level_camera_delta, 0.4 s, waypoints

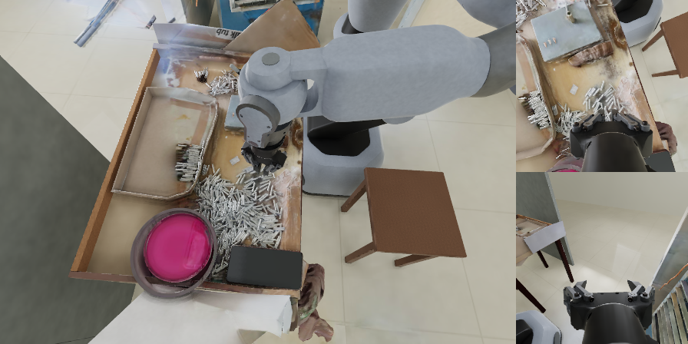R 88 425 1394, -72 59 -38, -46 1 89, 90. L 9 561 282, -3 100 6, 91 5 -40, 13. Camera 639, 0 89 45, 100 0 0

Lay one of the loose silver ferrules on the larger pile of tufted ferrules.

L509552553493534498501
